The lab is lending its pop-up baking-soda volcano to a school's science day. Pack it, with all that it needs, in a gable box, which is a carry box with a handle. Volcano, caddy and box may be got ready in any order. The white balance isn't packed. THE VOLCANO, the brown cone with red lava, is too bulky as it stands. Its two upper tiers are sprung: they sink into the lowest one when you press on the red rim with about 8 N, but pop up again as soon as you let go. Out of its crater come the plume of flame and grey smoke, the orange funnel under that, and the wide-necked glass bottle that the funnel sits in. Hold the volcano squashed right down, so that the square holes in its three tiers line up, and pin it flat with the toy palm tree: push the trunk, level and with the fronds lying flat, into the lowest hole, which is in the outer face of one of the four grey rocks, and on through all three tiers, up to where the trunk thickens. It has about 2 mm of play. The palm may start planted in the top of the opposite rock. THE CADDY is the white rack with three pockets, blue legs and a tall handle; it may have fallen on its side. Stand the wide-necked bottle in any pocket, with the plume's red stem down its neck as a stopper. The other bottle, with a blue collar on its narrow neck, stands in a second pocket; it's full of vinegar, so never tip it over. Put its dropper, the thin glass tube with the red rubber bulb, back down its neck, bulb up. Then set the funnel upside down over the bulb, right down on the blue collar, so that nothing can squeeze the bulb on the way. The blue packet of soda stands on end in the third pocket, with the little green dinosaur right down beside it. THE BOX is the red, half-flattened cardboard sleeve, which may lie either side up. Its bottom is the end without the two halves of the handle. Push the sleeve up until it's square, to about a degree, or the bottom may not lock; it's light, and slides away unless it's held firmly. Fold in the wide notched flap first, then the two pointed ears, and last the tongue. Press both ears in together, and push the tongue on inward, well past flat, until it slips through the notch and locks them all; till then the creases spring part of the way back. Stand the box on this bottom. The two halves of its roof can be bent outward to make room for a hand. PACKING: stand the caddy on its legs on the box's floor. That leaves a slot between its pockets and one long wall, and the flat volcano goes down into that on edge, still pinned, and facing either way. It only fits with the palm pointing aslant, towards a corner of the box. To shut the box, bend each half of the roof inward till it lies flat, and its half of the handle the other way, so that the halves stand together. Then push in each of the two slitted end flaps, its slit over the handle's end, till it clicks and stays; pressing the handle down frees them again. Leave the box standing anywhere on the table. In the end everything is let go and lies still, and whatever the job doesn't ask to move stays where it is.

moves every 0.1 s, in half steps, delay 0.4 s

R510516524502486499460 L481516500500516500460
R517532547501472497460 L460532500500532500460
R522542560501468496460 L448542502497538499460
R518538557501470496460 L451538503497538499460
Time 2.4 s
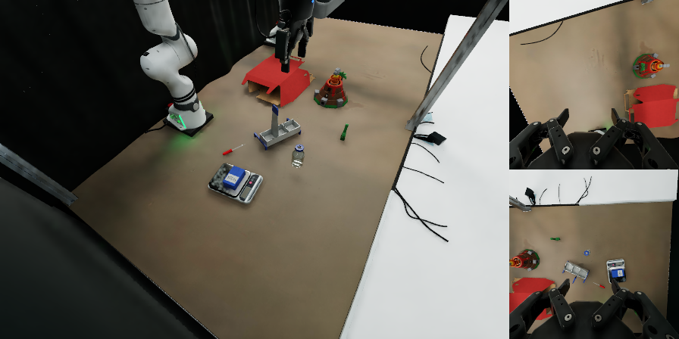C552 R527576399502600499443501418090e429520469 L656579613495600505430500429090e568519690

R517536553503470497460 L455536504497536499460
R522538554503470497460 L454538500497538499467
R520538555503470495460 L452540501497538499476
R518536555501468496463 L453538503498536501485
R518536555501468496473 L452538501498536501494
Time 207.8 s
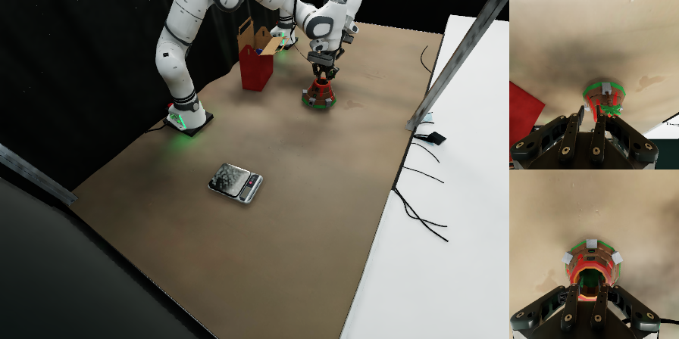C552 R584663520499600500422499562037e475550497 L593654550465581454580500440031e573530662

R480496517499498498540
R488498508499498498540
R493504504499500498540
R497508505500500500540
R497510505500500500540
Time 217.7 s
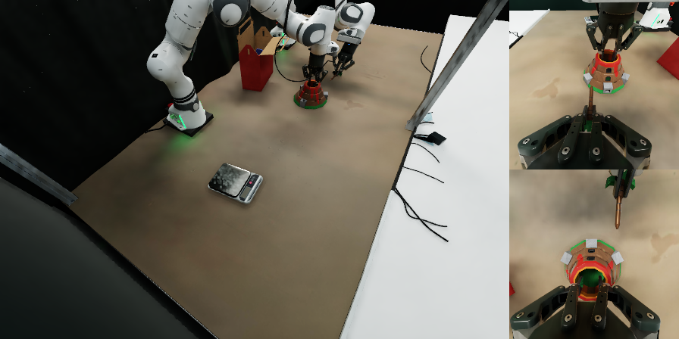C552 R574669525499600500579500439037e477550479 L612669550456574448421496562015e599543663

R498534501500500500540e509512508 L470522518
R496528501500500500540e507510508 L473518515496498501490
R496518501500500500540 L489510506
R496516501500500500540 L491508505
R496518501500500500540 L489508506496500501490
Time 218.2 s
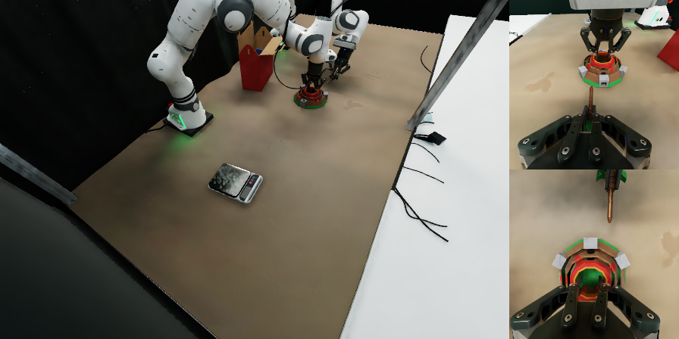C552 R574680525500600500580500440037e480555480 L609678556456570444421498561015e604546664

R496520501500500500540 L485510507
R496520499500500500540 L491508505e502502499
R496518499501500502540 L492506502
R494520500501500502540 L490506503497498499490
R494524500501500502540 L491506505
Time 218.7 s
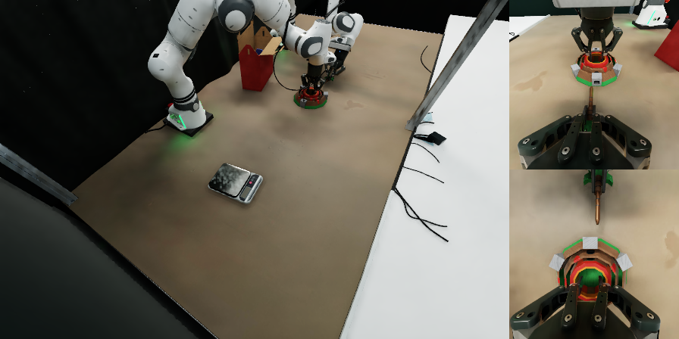C552 R574682525500600500580499440037e481555481 L604681559455569443421499561015e605547665

R494524500500500500540 L493504504
R494522500500500500540
R494522500500500500540
R494520500501500502540
R494520500501500502540
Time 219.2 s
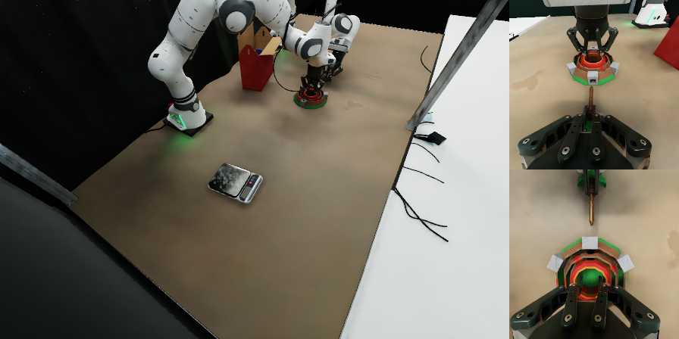C552 R574683525500600500580499440037e481556481 L602683560456568442420500560015e605547665

R494520500501500502540
R494520500501500502540
R494520500501500502540
R494520500501500502540
R494520500501500502540 L497502497501500497490
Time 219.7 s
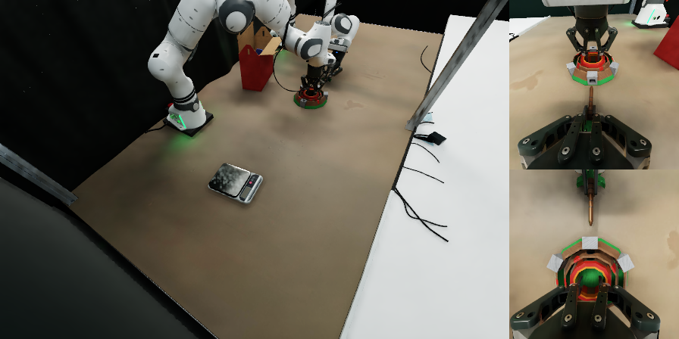C552 R574683525501600500580499440037e481556481 L601683560456568442420500560015e605547665

R494520500501500502540 L491502492504500494490
R494520500501500502540 L489502491506498494490
R494520500501500502540 L489500491506498494490
R494520500501500502540 L491498492506498494490
R494520500501500502540 L492498494507500496490
R494520500501500502540 L489500493505500496490
R494520500501500502540 L493500492
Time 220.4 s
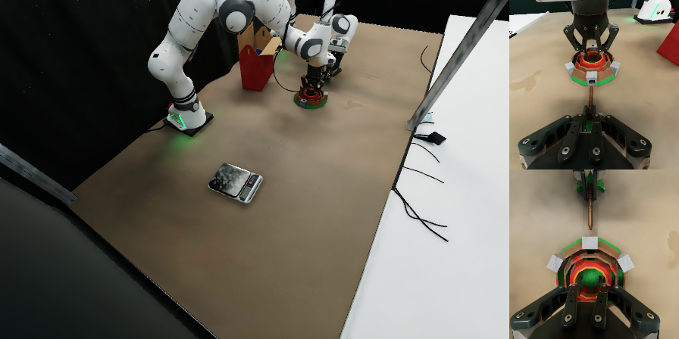C552 R574683525501600500580499440037e481556481 L600684559459571443420501560015e604547663

R494520500501500502540 L496500493
R494520500501500502540 L494500489
R494520500501500502540 L492500488
R494520500501500502540 L493502490
R494520500501500502540 L493502490
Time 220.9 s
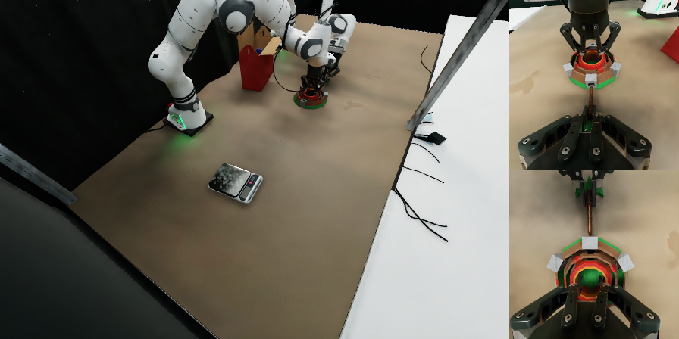C552 R574683525501600500580499440037e481556481 L598684557461574445420502559015e601546661

R494520500501500502540 L493500490
R494520500501500502540 L493500490
R494520500501500502540 L493500490
R494520500501500502540 L493500490
R494520500501500502540 L494500489
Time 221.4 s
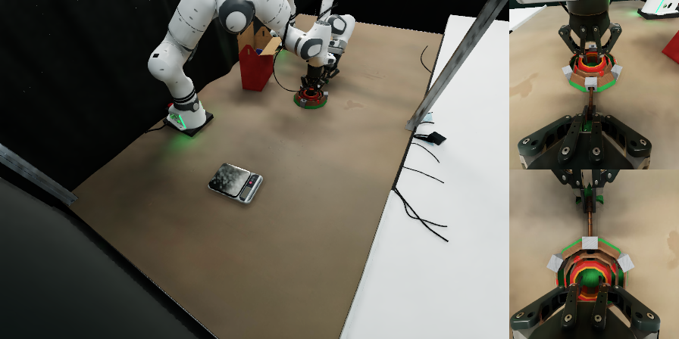C552 R574683525501600500580499440037e481556481 L596684554461574445420502559015e601547660

R494520500501500502540 L493500490
R494520500501500502540 L492500488
R494520500501500502540 L493500490
R494520500501500502540 L493500490
R494520500501500502540 L493500490
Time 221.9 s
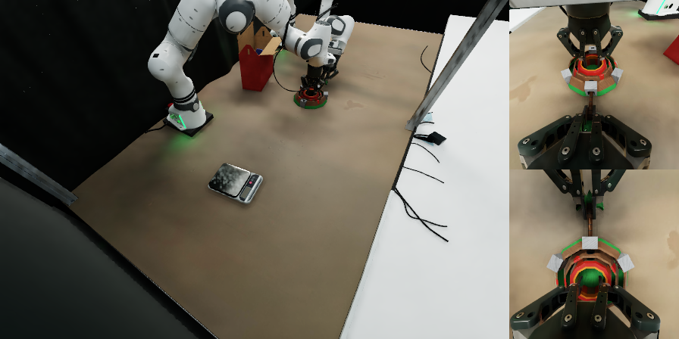C552 R574683525501600500580499440037e481556481 L594684552461574445420502559015e600548658

R494520500501500502540 L493500490
R494520500501500502540 L493500490
R494520500501500502540 L493500490
R494520500501500502540 L493500490
R494520500501500502540 L492500488
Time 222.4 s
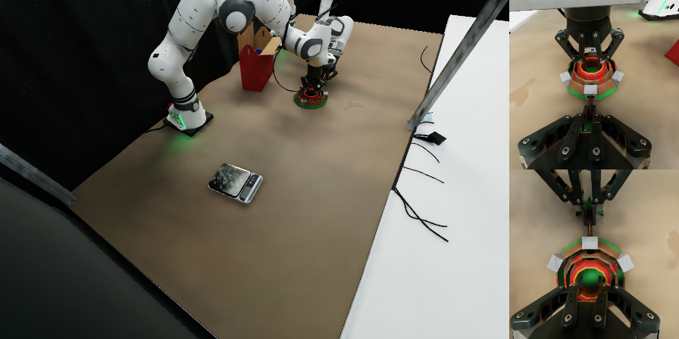C552 R574683525501600500580499440037e481556481 L592684549461574445419502559015e600549657

R494520500501500502540 L492500488
R494520500501500502540 L494500489
R494520500501500502540 L493500490
R494520500501500502540 L492500488
R494520500501500502540 L493500490
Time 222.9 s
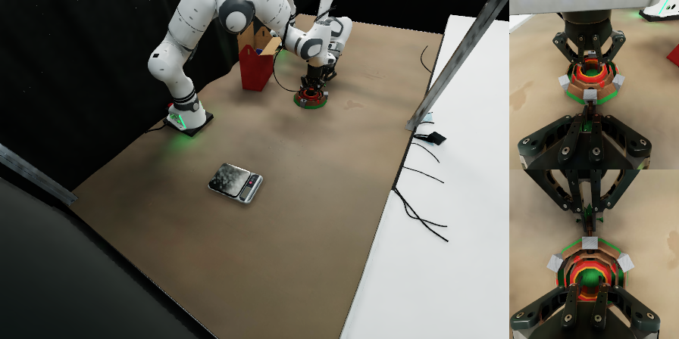C552 R574683525501600500580499440037e481556481 L591684547461574445419502559015e599549655

R494520500501500502540 L496500493
R494520500501500502540 L497498497
R494520500501500502540 L497498497
R494520500501500502540 L497500497
R494520500501500502540 L497498497
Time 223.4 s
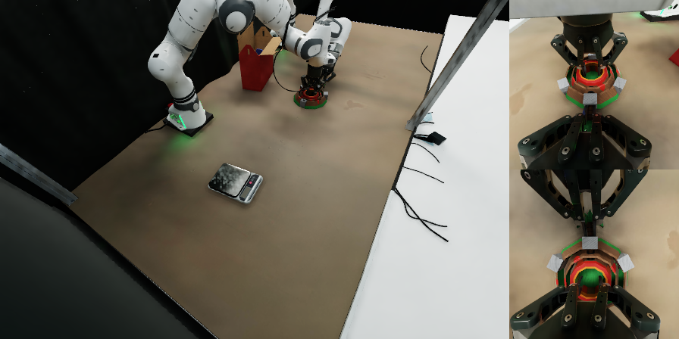C552 R574683525501600500580499440037e481556481 L589684545462574445419502559015e599550654

R494520500501500502540 L497498497
R494520500501500502540 L497500497
R494520500501500502540 L497498497
R496514501501500502540 L497498497
R499506503501500502540 L497500497
R503500503501500502540 L497500497
R506494504501500502540 L497500497
R506496504502500499540
R506498506502502499540
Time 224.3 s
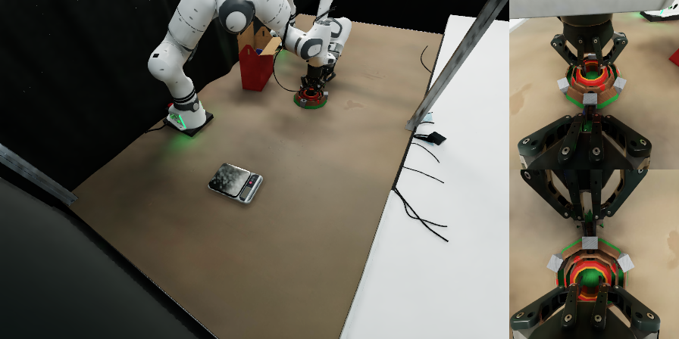C552 R574683525501600499580499440037e481556481 L589684545462574445419502559015e599550654

R504500507501502497540
R504500507501502497540
R506500506501500497540
R506498506502500499540
R506498506502500499540
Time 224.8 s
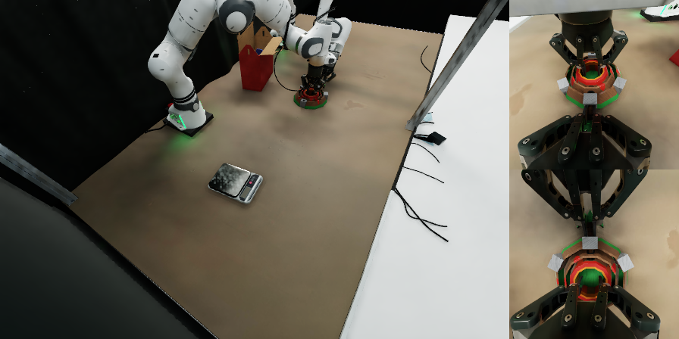C552 R574683524499600499580500440037e481556481 L589684544461574445419502559015e599550654

R506498506502500499540
R504500507502500499540
R504500507502500499540
R504500507502500499540 L497498499500500500516
R504500507502500499540 L497498499500500500516
R504500507502500499540 L497498499500500500516
R504502507501500497540 L496498499500502500508
R506502504501502497540
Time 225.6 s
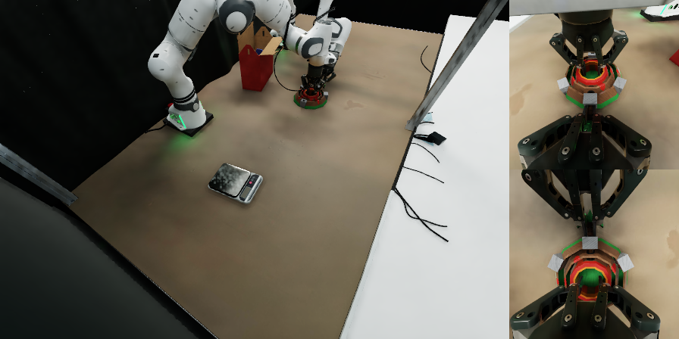C552 R574683524499600499580500440037e481556481 L589684544462574445419502559015e599550654

R506502504501502497540
R506502504501500497540
R506502506501500497540
R506502504501500497540
R506502504501500497540
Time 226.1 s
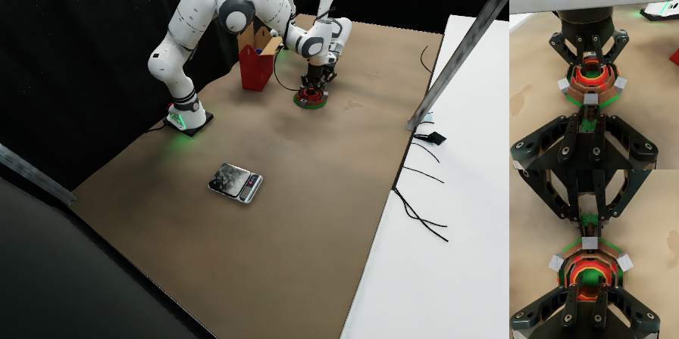C552 R574682524499600499580500440038e481556481 L589684544462574445420502559030e598550654

R506502506501500497540
R506502504501500497540
R506502504501500497540
R506502504501500497540 L509478516
R506502504501500497540 L521454533
R506502504502500499540 L521460531
R500502500500500500540 L525480526496504508520
R500502500500500500540 L527496512492510513520
R500498500500514500540 L547492508485516518518
R500494500500526500540 L546492506481518519509
R500494500500544500540 L538502500481518519500
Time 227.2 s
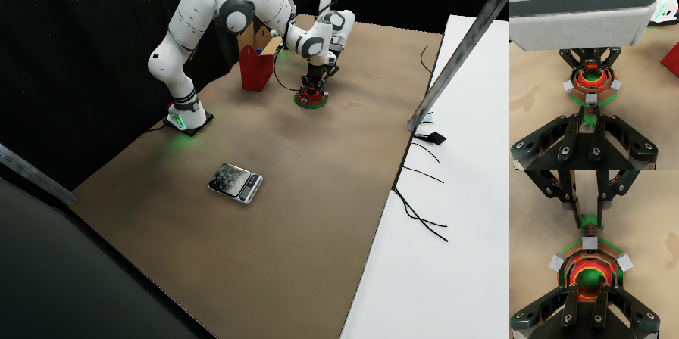C552 R575682525500600499580500440038e481556481 L591677548460573445420501560031e597544659

R497494499500560500540 L535504497481518519500
R497494499500562500540 L537496498483518518500
R497494499500554500540 L536496501485514518500
R499494498500538500540 L526500502489510512500
R498494501500530500540 L519502500492508507500
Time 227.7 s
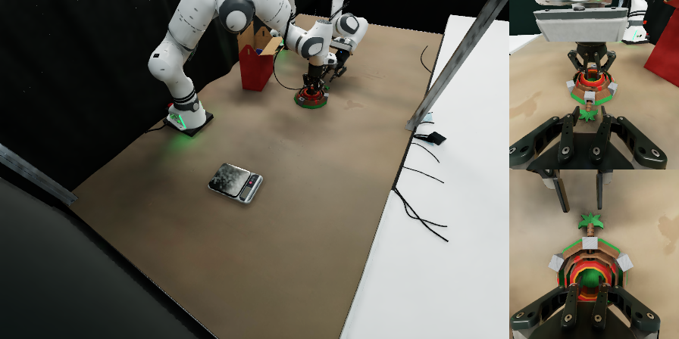C552 R575682525500600500561500421037e481556482 L599675549441557443430498571050e608552662

R498494501500530500540 L519498500492508507500
R497494499498528501540 L521498501492508509500
R497494499500526500540 L525502505492506509500
R497494499500522500540 L520502502494504506500
R499494498500538500540 L511500501
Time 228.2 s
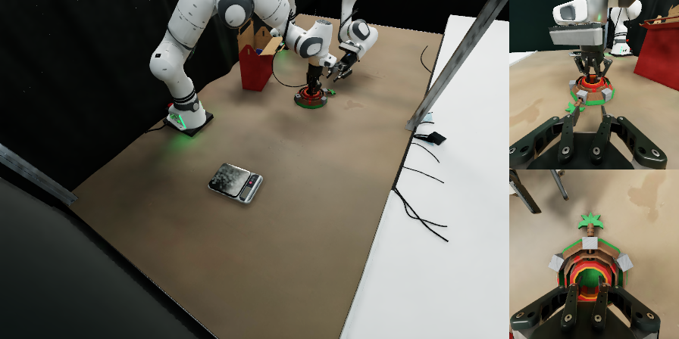C552 R575682525500600500523500403037e480555485 L605674548428542445439499579050e616563663

R499494498500558500540 L505502503
R498494501500564500540 L505502503
R498494501500566500540 L505500503
R497498499498536501540 L506500504
R500502500498506501540 L506500504
